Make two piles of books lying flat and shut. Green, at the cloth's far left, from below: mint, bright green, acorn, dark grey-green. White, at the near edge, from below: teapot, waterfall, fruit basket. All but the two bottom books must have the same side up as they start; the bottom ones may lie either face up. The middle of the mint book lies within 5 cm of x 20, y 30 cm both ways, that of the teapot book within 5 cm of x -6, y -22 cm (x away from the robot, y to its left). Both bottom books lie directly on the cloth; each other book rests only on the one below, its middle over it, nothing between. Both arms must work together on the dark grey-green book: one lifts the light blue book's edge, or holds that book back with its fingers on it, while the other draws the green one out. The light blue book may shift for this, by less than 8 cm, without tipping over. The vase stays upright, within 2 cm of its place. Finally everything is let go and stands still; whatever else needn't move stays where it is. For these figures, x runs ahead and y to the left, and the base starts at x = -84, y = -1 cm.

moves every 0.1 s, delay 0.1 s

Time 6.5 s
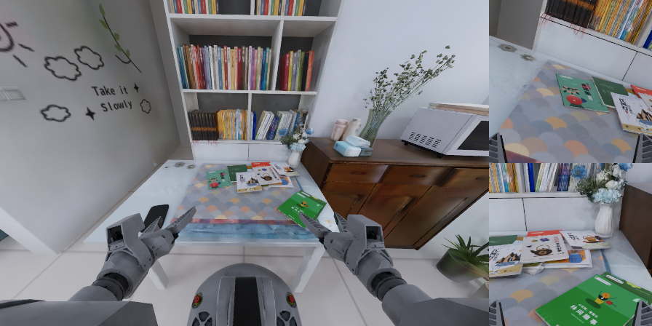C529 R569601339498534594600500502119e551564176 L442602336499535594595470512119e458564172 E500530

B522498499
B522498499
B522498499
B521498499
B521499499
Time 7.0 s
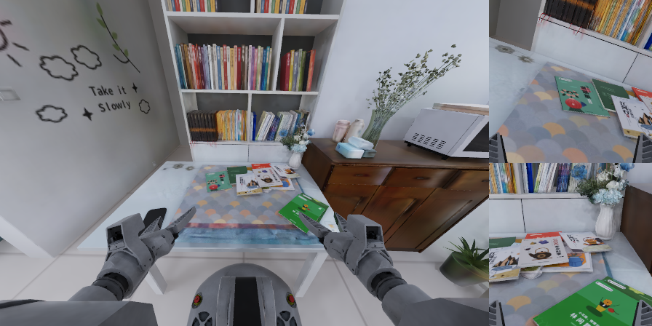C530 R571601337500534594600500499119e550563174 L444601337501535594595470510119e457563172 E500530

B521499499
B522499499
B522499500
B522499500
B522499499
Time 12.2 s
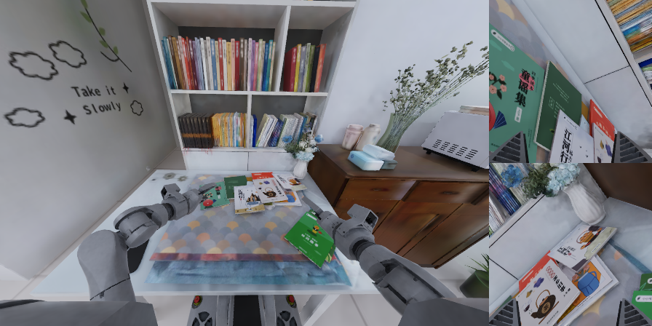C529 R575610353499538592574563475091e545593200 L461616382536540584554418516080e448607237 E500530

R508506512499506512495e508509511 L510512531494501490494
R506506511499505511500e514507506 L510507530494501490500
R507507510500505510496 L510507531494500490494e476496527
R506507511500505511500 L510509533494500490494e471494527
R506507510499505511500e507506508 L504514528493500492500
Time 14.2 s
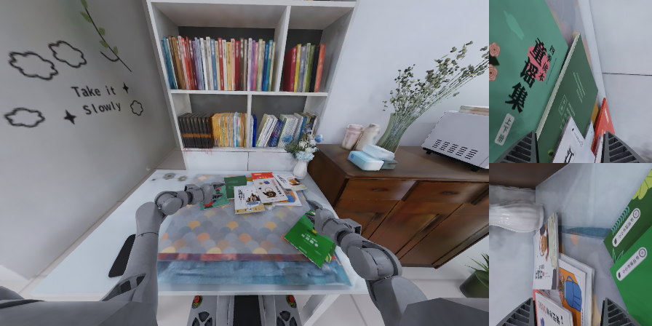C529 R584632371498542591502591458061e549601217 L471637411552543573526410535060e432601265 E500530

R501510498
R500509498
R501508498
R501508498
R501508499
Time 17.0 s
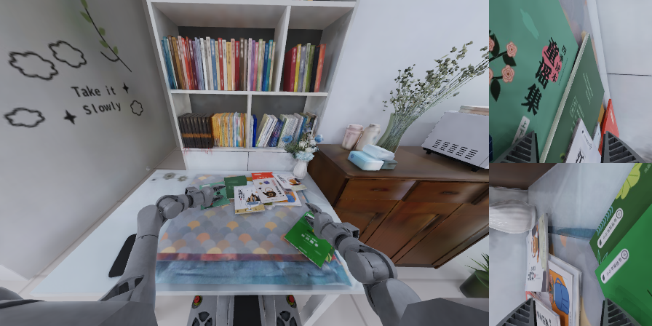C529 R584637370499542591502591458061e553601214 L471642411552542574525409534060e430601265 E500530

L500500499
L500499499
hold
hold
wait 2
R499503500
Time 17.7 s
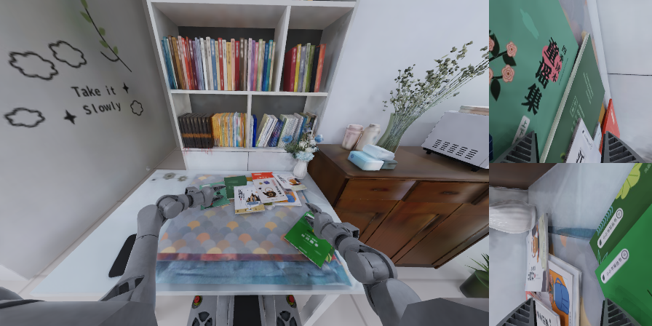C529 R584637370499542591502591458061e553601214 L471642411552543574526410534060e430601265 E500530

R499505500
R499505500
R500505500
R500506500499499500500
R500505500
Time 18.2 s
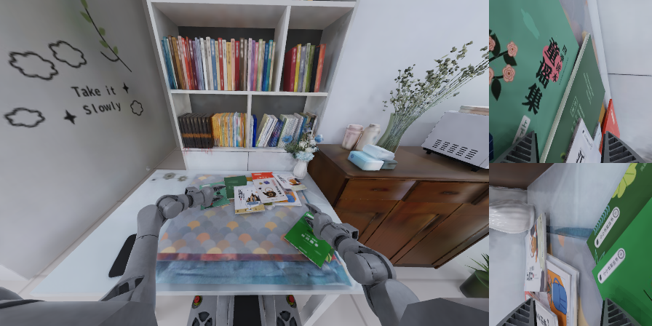C529 R584639370499542591502591458061e553601214 L471642411552543574525410534060e430601265 E500530

R499504501
R500504501
R500505501
R499504502
R500500500
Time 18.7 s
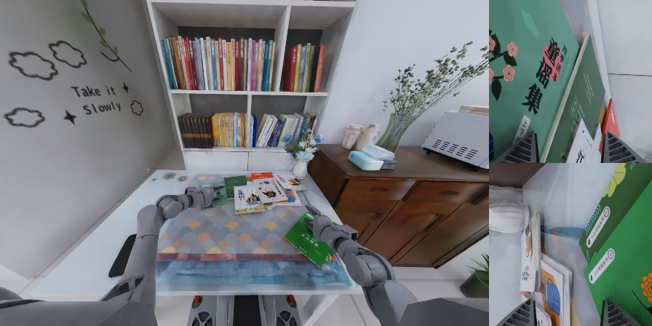C529 R584641370498543590501591458061e554601214 L471642411552543574525410534060e430601265 E500530

R500500500500500500500
hold
hold
hold
R500503500 L498502499
R500505498 L496504498
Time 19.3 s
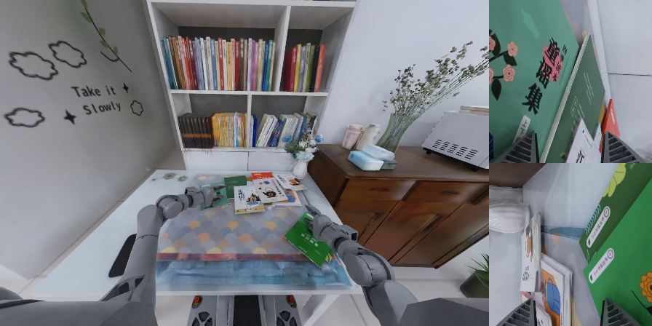C529 R584641370498542591501591458061e553601214 L471642411552543574525410534060e430601265 E500530

R500508495 L493506499
R500510492 L491508500
R500509483 L485508500
R500509476 L479507501
R500509472 L477507501
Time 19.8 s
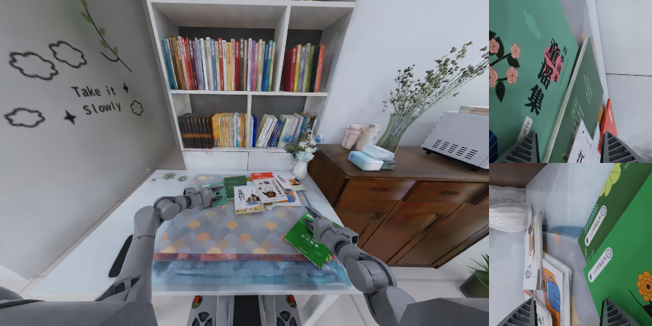C529 R583641368498540591501592460059e553600211 L469642411554541574524409533058e428601265 E500530

R499509472 L477507501
R499509472 L476506501
R500509472e502486475 L476506501
R500508472e503485475 L477506501
R500509471 L477506501
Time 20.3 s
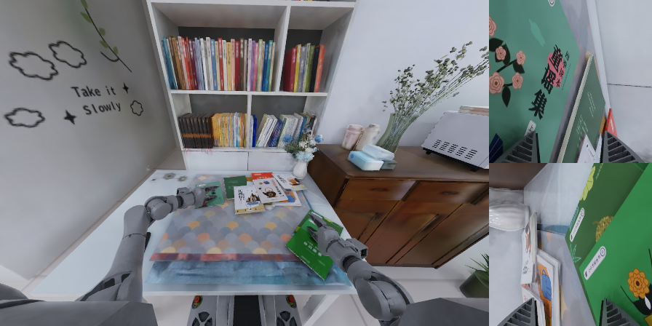C529 R583641356498540592501592460058e552595201 L460642411554541574524409533058e423598267 E500530

R499509472 L476506501
R499509472 L476506501
R499509472 L477506501e481489504
R500509471 L477506501e481489504
R500509471e504481477 L474506501
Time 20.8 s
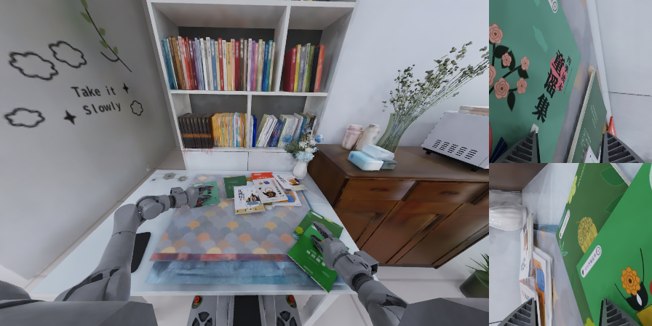C529 R583641345498540592501592460058e551588191 L451642411554541574524409533058e416595268 E500530

R500509471e505480477 L476507501
R500509471 L477506501
R499509471 L476506501
R499510471 L476506501
R499510471 L476506501e483485506
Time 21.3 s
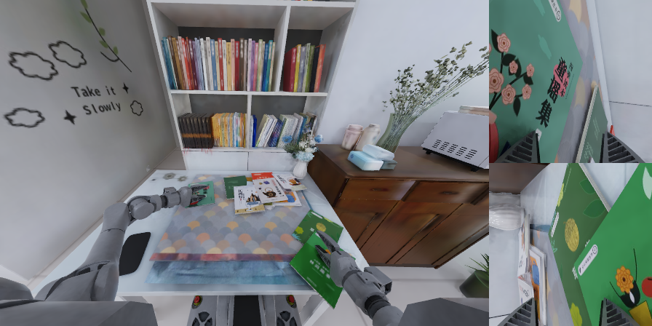C529 R583641334498540592501592460058e552579182 L442642412554541574524409533058e410590270 E500530

R499510472 L478492499e485489500
R500510472497500499500e504479483 L476479498498498502500
R500510479497500499500e507484487 L486479499
R500510478497500499500 L492483489500497501496
R500509475 L491481479500493500500
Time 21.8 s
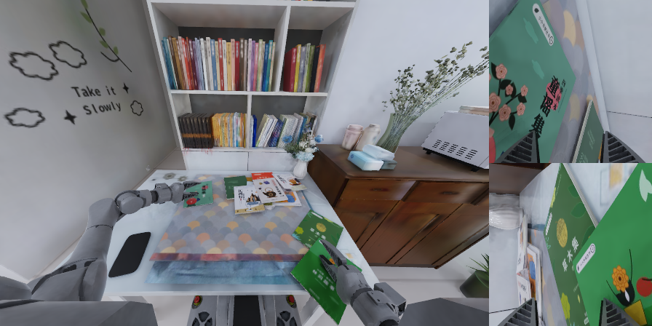C529 R582641324498540592501592460058e552571175 L433635411551543574525410535058e406588268 E500530

R499497473 L489485471500492500493e510521454
R499484475 L490490468499492500500e508516453
R499481482 L489496475499493500500
R497488479500502500500 L489495475500494500495
R496493473502503500500e494466487 L487492471500493499495
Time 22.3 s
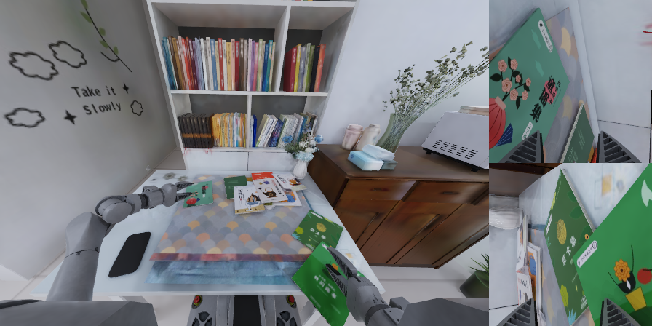C529 R582636314499541591502591459059e550560170 L428626398542542580521409537049e411596250 E500530

R496496471502503500500e497466487 L487493471500493499500
R497500469501503499493 L487495470500493499495
R496502468501504500493 L485494468500493500495e505499459
R497503467501504500500 L484494467500493500500e503496456
R499503478e502481495 L489498479500495500500
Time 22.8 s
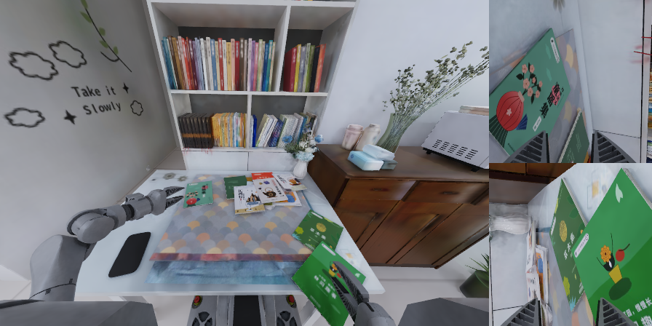C529 R579633301503537593500593463052e546546165 L421621384533541585516409538040e416599232 E500530

R499504478500503500496e504482495 L489498479500495499496
R497503474502504500500 L486493473501494499500
R496505468502504499500 L483493468501493499500e509492460
R498504478e501488498 L491497479500495499500e503492471
R498505477501503500496e505489497 L489497478500495500495
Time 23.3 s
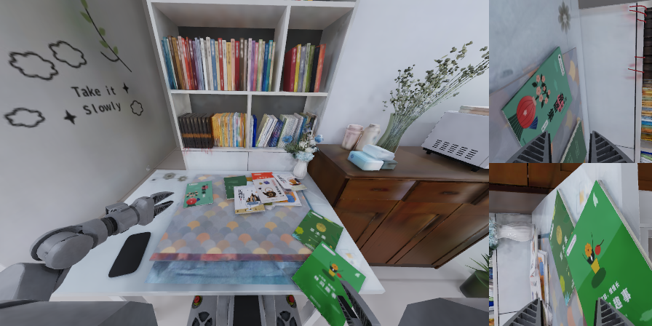C529 R578634289509534594498594466048e544538164 L415618371525540588512408538035e420597217 E500530

R496505473502503500500 L486493473501494500495
R496507471502503500500 L485493471501493499500
R497505478501503499500 L490495479501495499500
R497505481501503499495 L495498490
R498504482501502500495e507496498 L498499498e498496494
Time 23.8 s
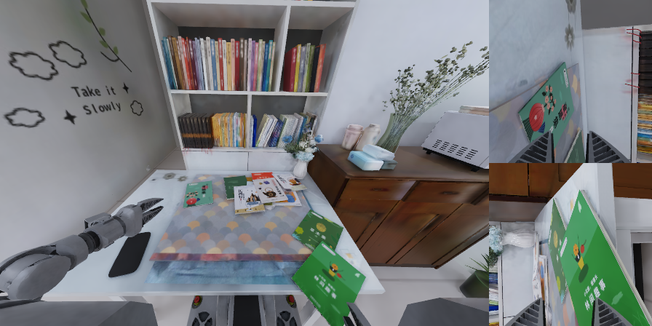C529 R576636278513530594497595470043e543535164 L409616360517539590508408538030e424594205 E500530

R498504484501502500500e511496496 Le496496496
R498503487
R498503489
R499502491500501500500 L501499501
R499502492
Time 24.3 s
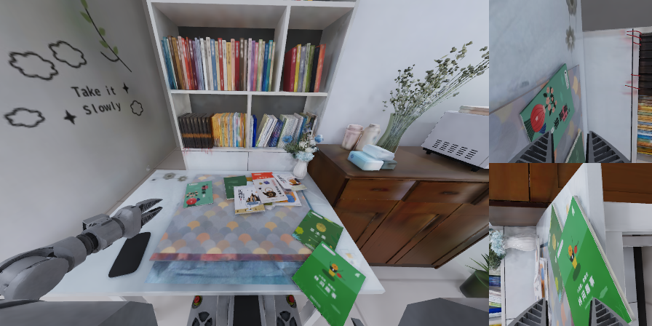C529 R575637272515529595496596472038e545534163 L409615359517539591508408538030e424593204 E500530

R499502493501501500500e506499498
R499501493e507499498
R499501495500501499500
R499501497
R499501498
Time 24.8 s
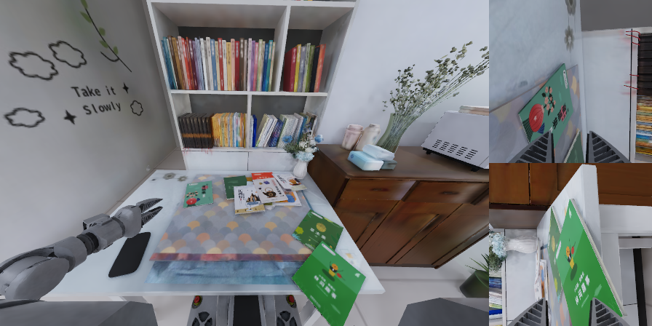C529 R575637269517528595496596472038e546533163 L409615360517538591508408538030e424593204 E500530

Re505501499
Re505501499
hold
hold
hold
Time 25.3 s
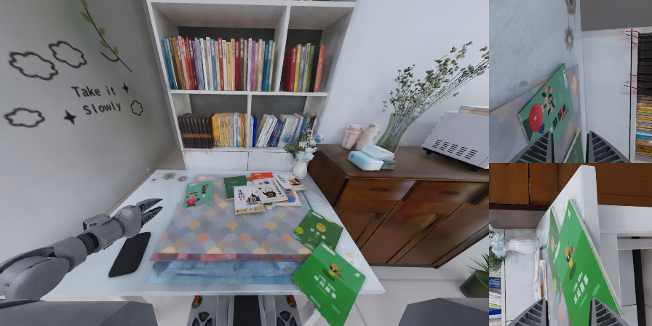C529 R575638268517528594496596472038e547535163 L409615360517538591508408537030e424593204 E500530

R496511499505499500500
R492523499509498499500
R491527504509498499500
R492524508509498499500
R494516512507498499500
R497511516505499500500
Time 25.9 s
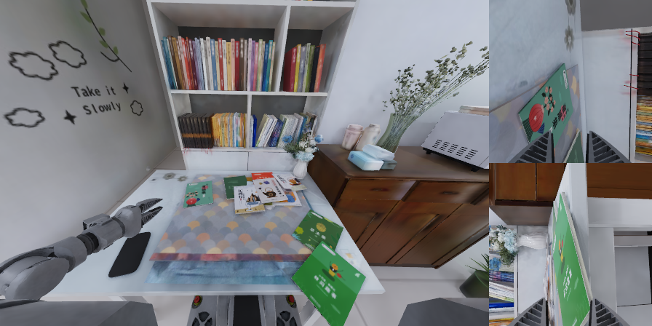C529 R572647268516516597498599484038e547550166 L409615360517538591508408537030e424593204 E500530

R500504518504499500500
R502501520
R503499519
R503498519502500500500
R502498512503500499486
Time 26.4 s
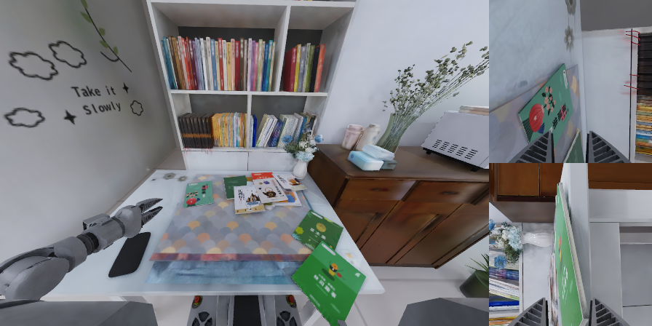C529 R572649276515512598498599489038e548558169 L409615360517538591508408537030e424593204 E500530

R502498507503500499486
R502498502503500499484
R501497501503500499492
R501498501502500499491
R501499501
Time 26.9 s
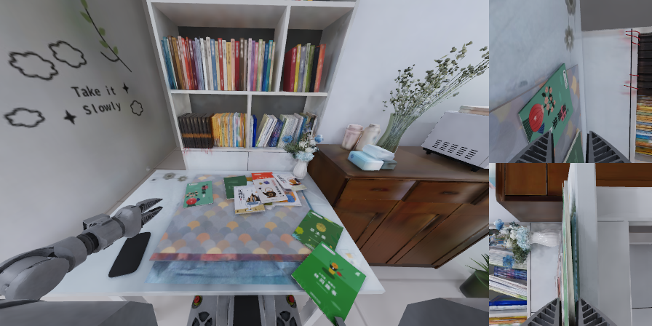C529 R572649278515507599499600493013e548561171 L409615360517538591508408537030e424593204 E500530

R501499501502500500489
R501499501502499500493
R502484504503499499495
R502467506504500499495
R501460505503500500495
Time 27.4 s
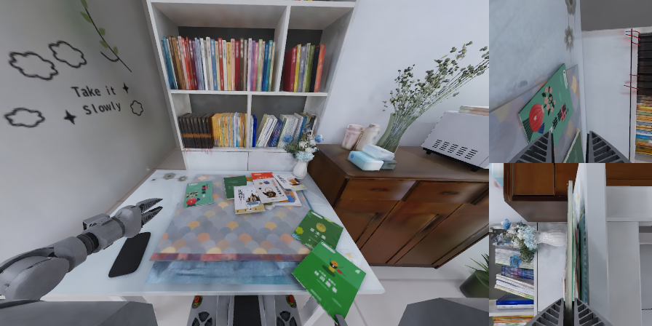C529 R573644280515503599500600497006e548561171 L409615360517538591508408537030e424593204 E500530

R500461504503500500495
R499477501
R498493499
R498500499
R497500499
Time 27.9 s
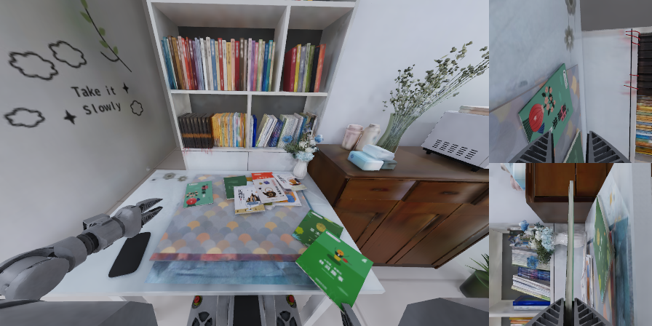C529 R573633281515500599500600500006e548554167 L409615360517538591508408537030e424593204 E500530

R498500499
hold
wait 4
R493499513500495500495
R486498527500490500496
R485497531501489499496
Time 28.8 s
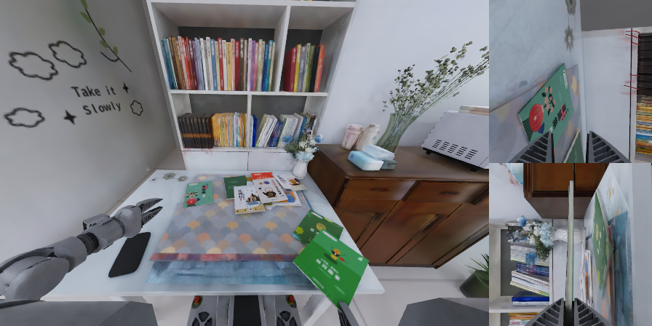C529 R571633284511501599500600499006e549554167 L409615360517538591508408537030e424593204 E500530

R485495533501489499495
R484496535501488500495
R485495533501489500495
R485495534501489500495
R484495535501488500496
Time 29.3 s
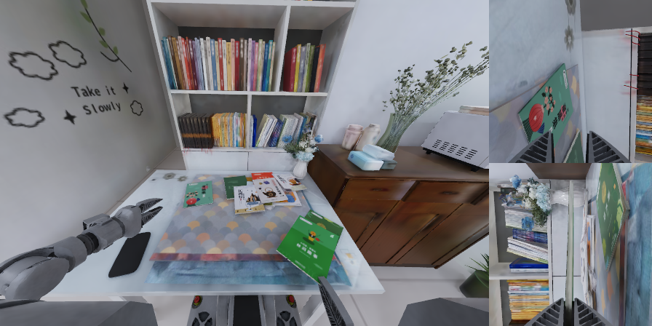C529 R563632298492501600500600499006e559560168 L409615360517538591508408537030e424593204 E500530

R485495533501489500495
R485495534501489500496
R484495536501488500495
R486494534502489500495e518524517
R484493533502489500495e516524519
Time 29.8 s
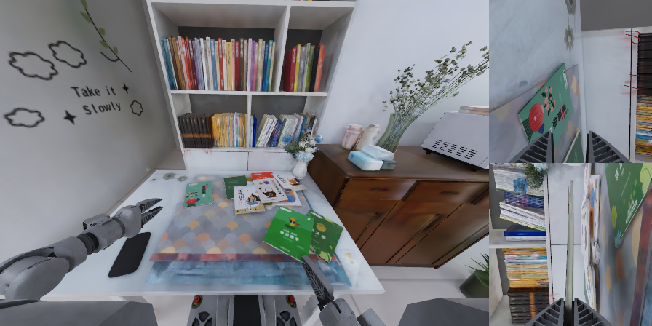C529 R555631314473501596500600499006e570569174 L409615360517538591508408537030e424593204 E500530

R483495535501489500495
R485495532501490500495
R483495532501490500495
R480496533501490500495
R482495531501491500495
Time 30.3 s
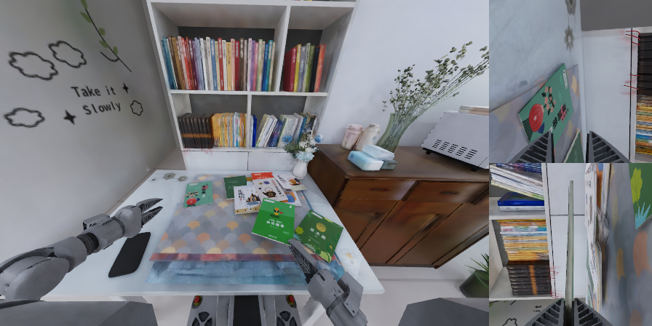C529 R546631328456501590500600500006e578579184 L409615360517538591508408537030e424593204 E500530

R480495530501492500495
R476496530500492500495
R478495528501493500496
R477495527501493500495
R474496528500493500495
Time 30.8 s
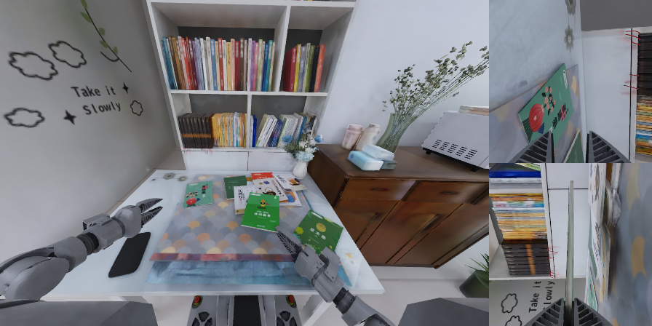C529 R536630341445501583501600499006e583589196 L409615360517538591508408537030e424593204 E500530

R476495527501494500495
R476495526501495500495
R473497526501495500495
R473495524501495500495
R473495524501496500495
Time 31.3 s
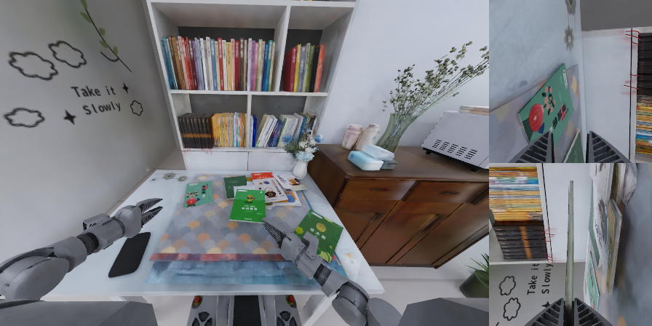C529 R523631352437502578501600499006e583596209 L409615360517538591508408537030e424593204 E500530

R470496523500496500495e484515525
R470497522500497500495e482514525
R469496522501497501495
R468497522501497500495
R470496523
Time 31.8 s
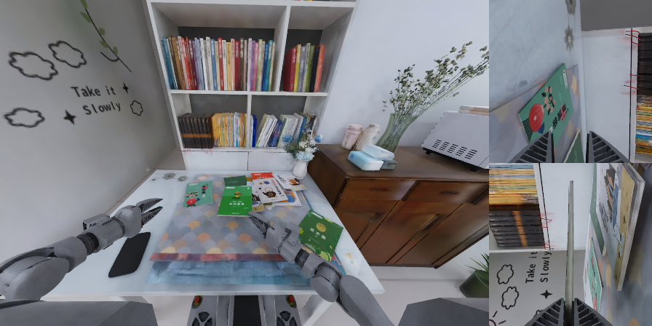C529 R508631361432502573501600498006e577602220 L409615360517538591508408537030e424593204 E500530

R470496523500498500495
R470496524500498500495
R470496523501498500495
R469496523501498500495
R470497524500498499495
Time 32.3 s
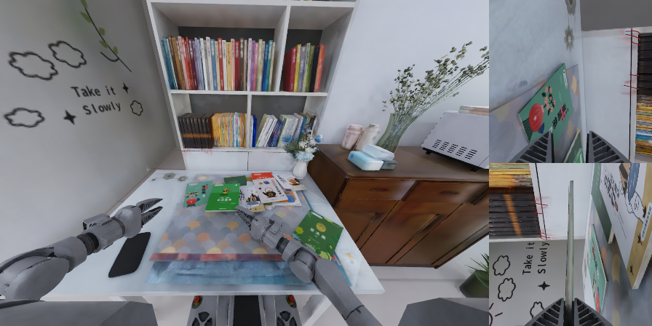C529 R491632369429503570502600498006e569606231 L409615360517538591508408537030e424593204 E500530

R471495524501498499495
R470495524501498500495
R469496524501498500495
R470495524500498500495
R470495524500498500495e477498529
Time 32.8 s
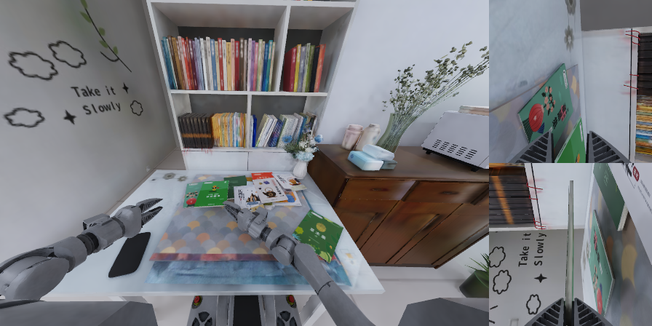C529 R476633378426504567503600497006e561607244 L409615360517538591508408537030e424593204 E500530

R469496524501498500495e476496530
R468495520500498500495
R468496521500498499495
R469500523499498498495
R480499518
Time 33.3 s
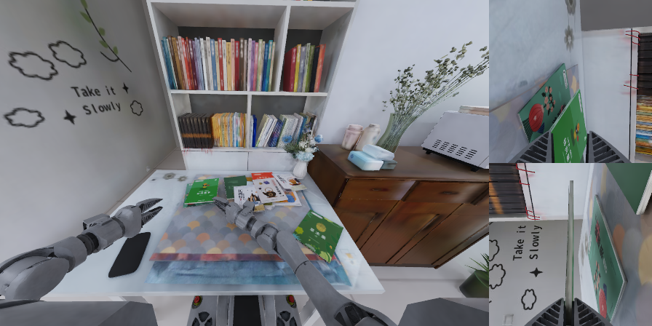C529 R460635387423507564505600496006e551605256 L409615360517538591508408537030e424593204 E500530

R484500515499499498495
R482507515498499497495
R483510515497499495495
R488512513496500494495
R494506509496500494514
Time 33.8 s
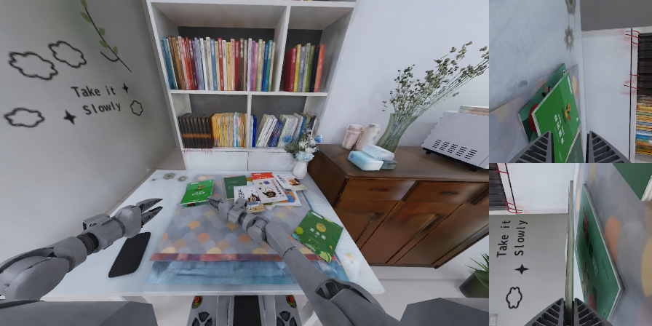C529 R452640393422514562511599491006e546602265 L409615360517538591508408537030e424593204 E500530

R497502506496500494509
R499502504496500494512
R500504504495500494500
R501505503495500494507
R501504502495500494505
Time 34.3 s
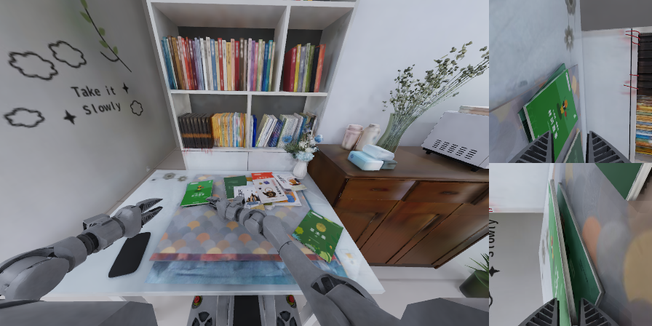C529 R451645394425529560523596483019e544601266 L409615360517538591508408537030e424593204 E500530

R505501499497500496500
R508497497498500498500
R511499494
R512500491499500499500
R514500490499500498505
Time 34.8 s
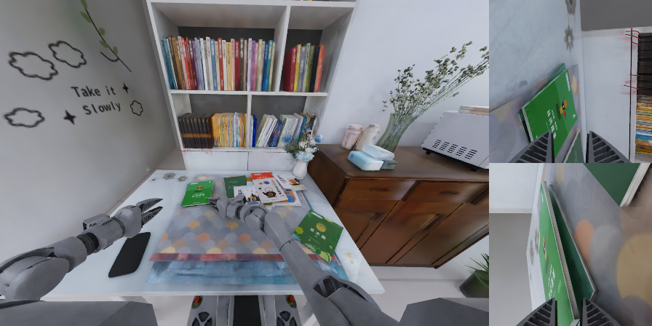C529 R453645392427535558528594479022e545601265 L409615360517538591508408537030e424593204 E500530

R514499490499500498505
R515493489499501499505
R517488487e504505483
R515468488500500502500
R511451489502499503500
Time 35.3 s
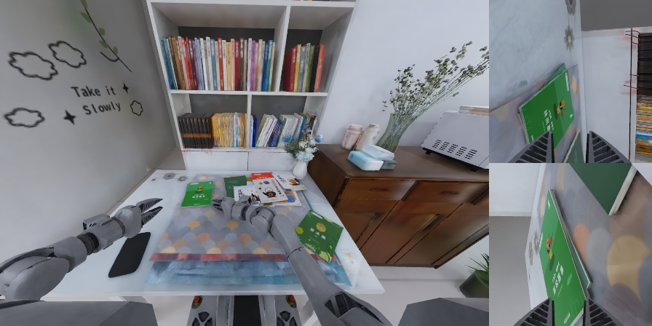C529 R461640387428536559529593478027e547604258 L409615360517538591508408537030e424593204 E500530

R506466494
R503490498
R502502499
R502501500
R502501500
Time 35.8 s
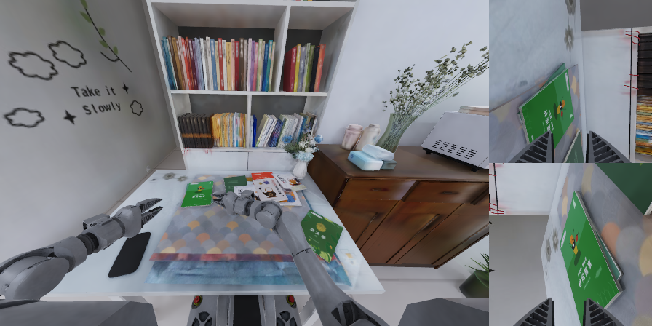C529 R462630385426534559527594480027e548605255 L409615360517538591508408537030e424593204 E500530

hold
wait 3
R515498495499503500506
R529496491499506500506
R532498488499507499500
R533500488499507499505
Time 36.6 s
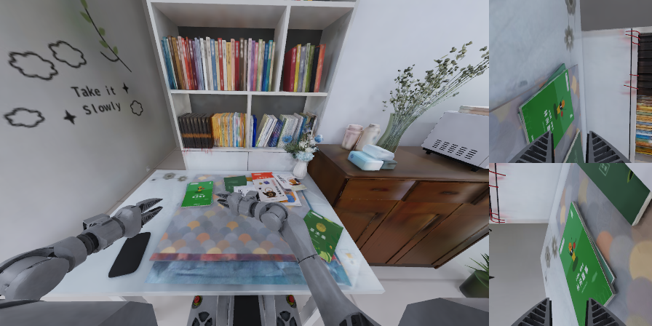C529 R470628383429534562526594478032e550605250 L409615360517538591508408537030e424593204 E500530

R535499488499507500505
R533499488499507500500
R533499488499507499500
R535499488498507499500
R534499489498506500500
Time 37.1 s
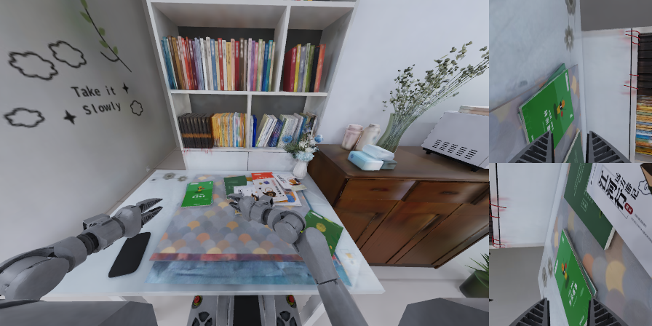C529 R486627377437536569525593474035e553606237 L409615360517538591508408537030e424593204 E500530

R533498488499506500506
R534499488499507499507e499496475
R532499488499507499500e498495476
R532498488499507500500
R534498488499507500500
